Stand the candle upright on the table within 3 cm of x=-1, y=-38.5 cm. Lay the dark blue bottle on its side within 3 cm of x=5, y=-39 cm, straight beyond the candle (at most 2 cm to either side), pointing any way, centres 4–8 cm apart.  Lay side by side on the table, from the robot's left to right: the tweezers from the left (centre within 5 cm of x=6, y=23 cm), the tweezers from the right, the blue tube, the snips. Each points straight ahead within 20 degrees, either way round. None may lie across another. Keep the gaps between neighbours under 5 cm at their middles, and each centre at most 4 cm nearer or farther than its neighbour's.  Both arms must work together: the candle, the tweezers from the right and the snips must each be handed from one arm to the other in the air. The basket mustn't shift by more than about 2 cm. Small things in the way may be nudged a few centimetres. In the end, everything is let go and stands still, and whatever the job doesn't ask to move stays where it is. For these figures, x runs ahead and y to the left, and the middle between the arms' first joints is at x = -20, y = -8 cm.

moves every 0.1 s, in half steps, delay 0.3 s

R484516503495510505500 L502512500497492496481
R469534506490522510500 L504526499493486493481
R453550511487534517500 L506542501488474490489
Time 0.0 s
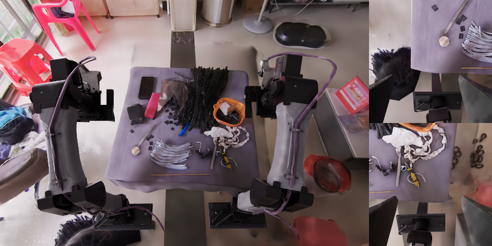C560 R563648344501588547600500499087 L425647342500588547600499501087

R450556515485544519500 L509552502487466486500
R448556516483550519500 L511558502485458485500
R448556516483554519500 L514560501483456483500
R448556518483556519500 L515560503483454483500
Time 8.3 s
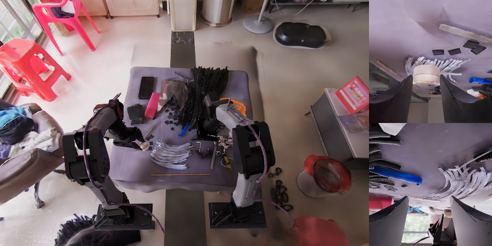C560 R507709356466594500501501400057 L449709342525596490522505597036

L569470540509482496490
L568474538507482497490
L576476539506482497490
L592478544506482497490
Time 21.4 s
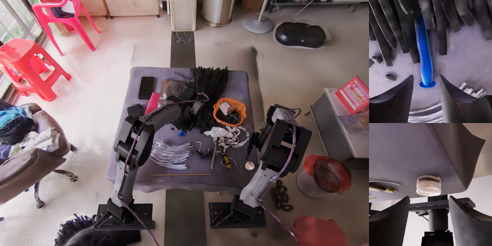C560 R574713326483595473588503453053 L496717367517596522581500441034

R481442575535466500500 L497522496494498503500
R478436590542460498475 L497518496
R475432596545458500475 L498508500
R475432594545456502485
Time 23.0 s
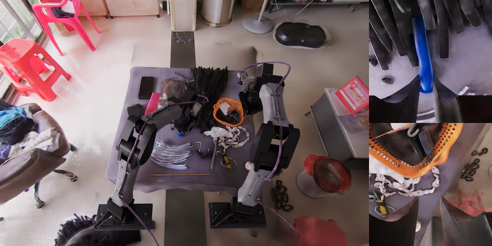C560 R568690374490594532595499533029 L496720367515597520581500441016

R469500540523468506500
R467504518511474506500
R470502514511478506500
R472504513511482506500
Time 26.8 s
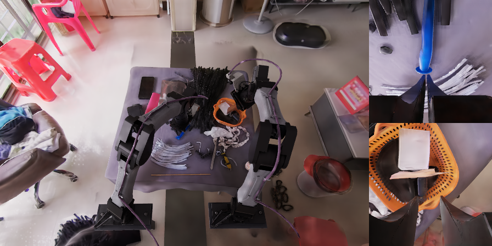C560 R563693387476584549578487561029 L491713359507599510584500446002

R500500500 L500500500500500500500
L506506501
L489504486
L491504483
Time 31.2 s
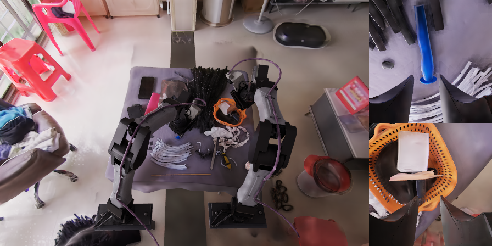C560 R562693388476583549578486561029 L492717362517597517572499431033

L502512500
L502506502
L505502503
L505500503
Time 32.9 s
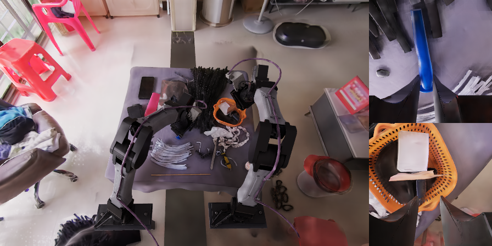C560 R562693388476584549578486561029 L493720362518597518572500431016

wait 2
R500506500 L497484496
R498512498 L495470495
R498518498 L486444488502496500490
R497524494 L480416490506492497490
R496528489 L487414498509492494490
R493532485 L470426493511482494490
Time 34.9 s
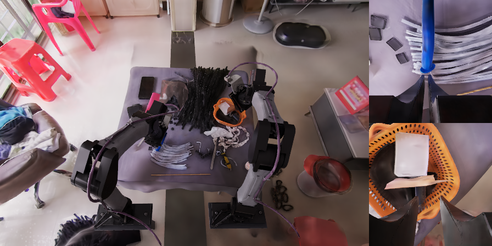C560 R562698389476582551578484561029 L465710342508598521593500463003

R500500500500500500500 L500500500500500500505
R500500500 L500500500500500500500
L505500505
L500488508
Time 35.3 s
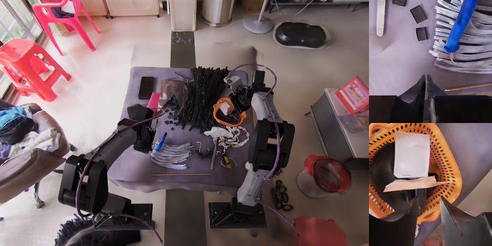C560 R562700389476582552578484561029 L455709336504597522598500479002

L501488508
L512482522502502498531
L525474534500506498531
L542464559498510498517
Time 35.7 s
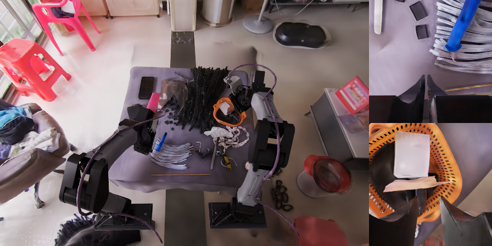C560 R562700389476582551578484561029 L455711335504598520598501479003

L555456577498514498500
L549462568500514498500
L551466564500514498500
L548468558498514498500
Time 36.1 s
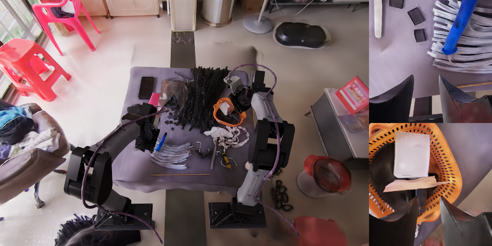C560 R562700389476582551578484561029 L457709338502599515597501477033

L548472560500514498500
L542482551500514498500
L539488544499512496500
L534492538499512496500
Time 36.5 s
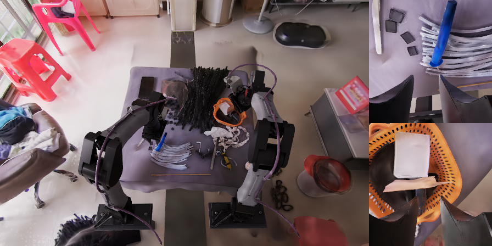C560 R562700389476582552578484561029 L464705347501599511596502472033

L531492535501510496500
L526490528501510496500
L525494524501508496500
L522498522501508496500
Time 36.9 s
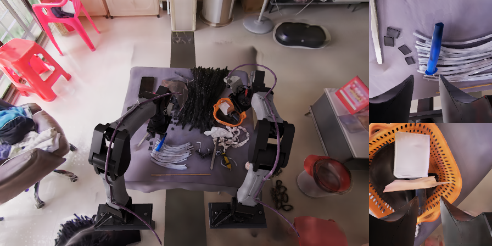C560 R562700389476582552578484561029 L468705352501600507595502468033

L522500522501508496500
L524502522501508496500
L522498520503508495500
L519494517503506495500
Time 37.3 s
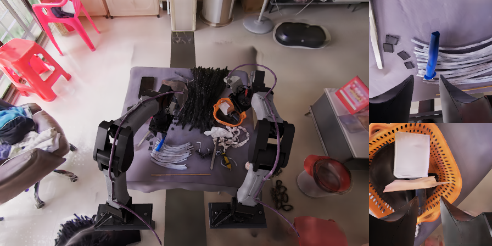C560 R562700389476582552578484561029 L469706354500600506594502466033

L517490515503506493500
L517488515505506493500
L515490515503506493500
L515490515503504495500
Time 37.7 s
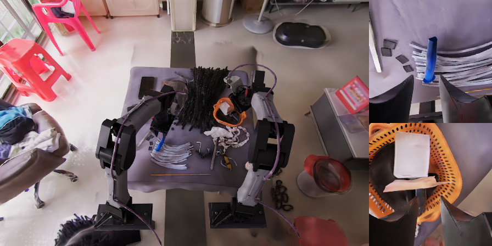C560 R562700389476582551578484561029 L470708354500600505593502465033

L512492512503504495500
L507496505
L504498501
L503498504
hold
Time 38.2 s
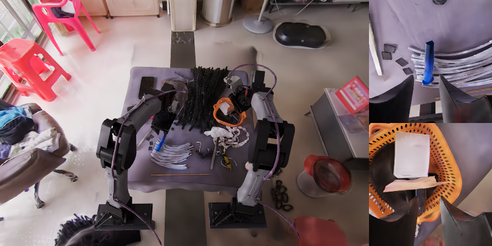C560 R562700389476582551578484561029 L472706356502600506593500463033

hold
hold
hold
L499516494
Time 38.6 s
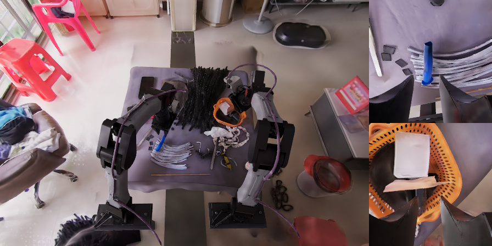C560 R562700389476582551578484561029 L472706356503600507593500462033

L498530490498502502500
L497542484
L491550473493502505500
L487542476493500505500
L488536480495500505500
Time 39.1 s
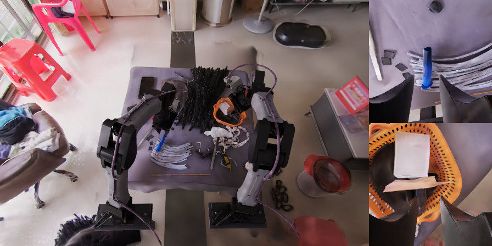C560 R562700389476582551578484561029 L473707358504600509592500462033

L489532484495500505500
L488532482495500505500
L488534482495500505500
L488536482495500505500
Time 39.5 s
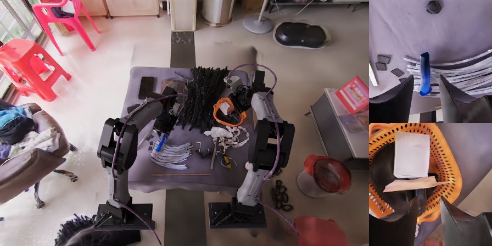C560 R562700389476582551578484561029 L473712356504600508592500461033

L489530484495500505500
L486526482495500505500
L487524484495500505500
L489522484495500505500
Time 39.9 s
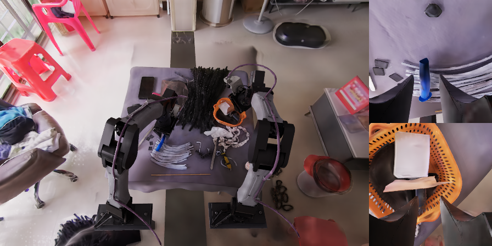C560 R562700389476582551578484561029 L473715356504600508592500461033

L489520484495500505500
L489518484495500505500
L489516484
L489516484
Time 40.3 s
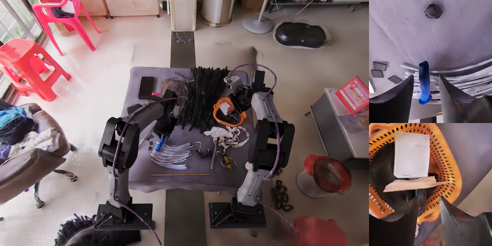C560 R562700389476582551578484561029 L473716356504600508592500461033

L490512488
L493508493
L496504499
L498502498500500500472
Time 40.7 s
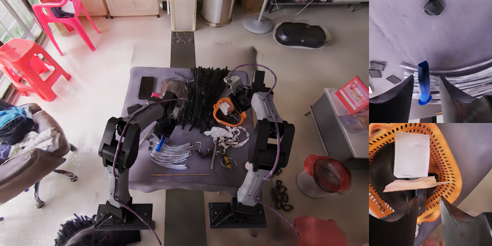C560 R562700389476582551578484561029 L473717355503600506592500461033

L498500500500498500472
L498500500500498500486
L498500500500498500491
L498498500500498500491
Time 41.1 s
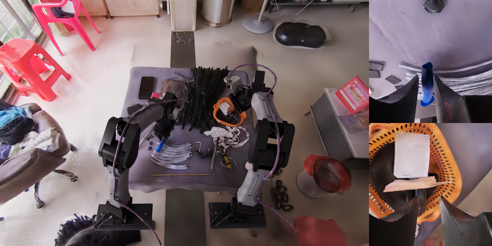C560 R562700389476582551578484561029 L472718354503600506592500461018

L498498500500498500491
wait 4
L500492502
L500486502
L503474504
L506462511
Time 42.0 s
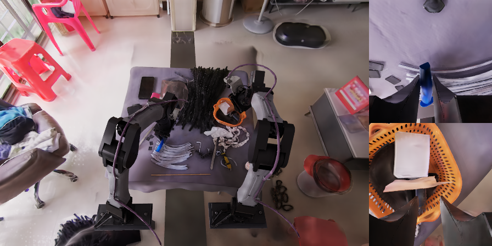C560 R562700389476582551578484561029 L472718354502600505592500461015

L510452521507500497490
L511446526511500496490
L511456524509500496490
L510464522511500496490
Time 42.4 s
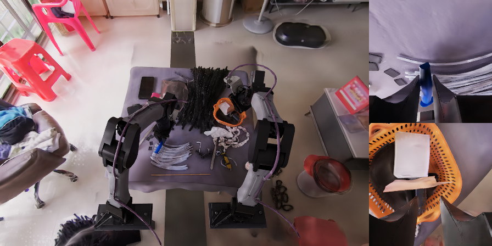C560 R562700389476582551578484561029 L471717352501600501592500461015

L508470521511500496490
L508472519509500496490
L508472521509500496490
L508472521509500496490
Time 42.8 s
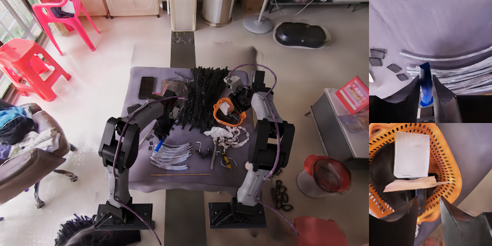C560 R562700389476582551578484561029 L472714352501600501592500461015

L507476517509500496490
L503484507506500497490
L501486506
L503488504
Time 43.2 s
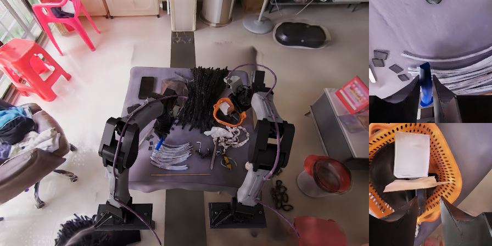C560 R562700389476582551578484561029 L472712354501600503592500461015

L503490504
L502494502
hold
hold
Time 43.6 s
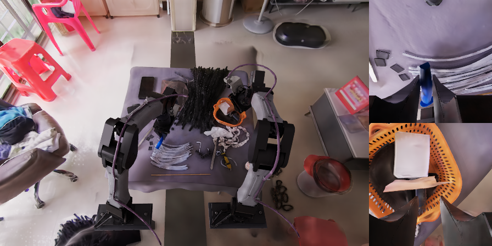C560 R562700389476582551578484561029 L472711355502600505592500461015

hold
R497506496498498500500 L484502491498494500490
R497512494496496501500 L468502484498488500490
R497518493494496501500 L445506470496478501490
R494522491494494501500 L422516456492470501490
R495522493496494501500 L438522461492474501490
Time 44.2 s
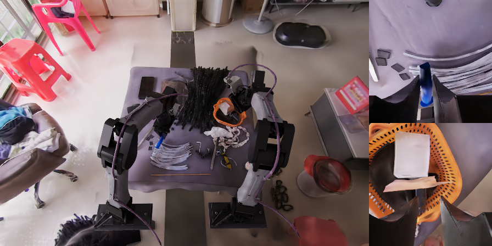C560 R562700389476583551578484561029 L472710355503600506592500461015

R495526493496494501500 L439522458490474502490
R494530491494494503500 L435522455492472501490
R494534491494494503500 L435522455490472502490
R492538491494494503500 L430520454490470502490
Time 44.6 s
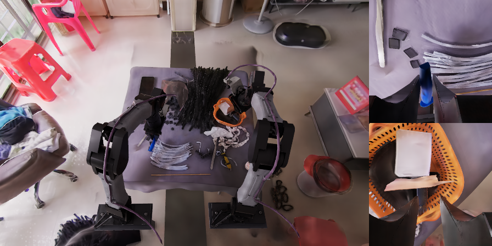C560 R562700388476583550577485562029 L463709351502600506596500473015

R492540489494494503500 L428522451490470502490
R492540487494494503500 L434524453490472502490
R493542485493494503500 L432524454492472501490
R492542487493494503500 L432524452492472501490
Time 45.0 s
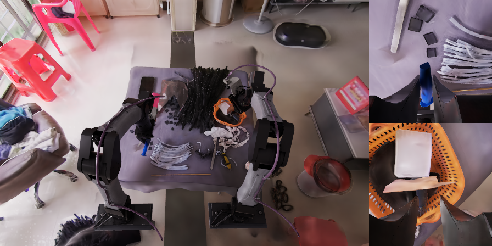C560 R562701389476583550577485562029 L452709346501600505599500487015

R493540487494494503500 L444524453490476500490
R493538487494496503500 L454530460490480500490
R493536487494496503500 L460538463490484500490
R493534487494496503500 L462540462490484500490
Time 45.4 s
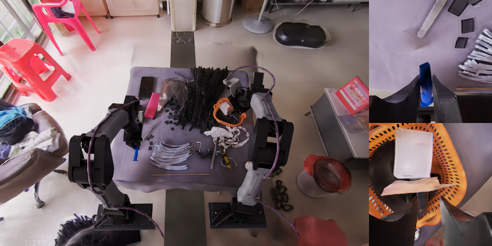C560 R562703389476583550577485562029 L441710340500600503600500502015

R493534487494496503500 L474540468492488500490
R493532485494496503500 L485540472494494499490
R493532487494496503500 L489540476492496500490
R493530485493496503500 L491538473492496500490
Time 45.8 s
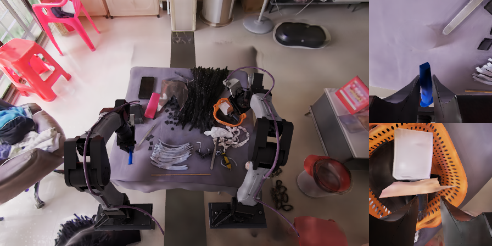C560 R562704389476583550577485562029 L435713338500600502599500511015

R493530487494496503500 L493534475492496500490
R494524489494496501500 L495536472490498500490
R497514493 L498538476490498500490
R498504498 L498542476490498500490
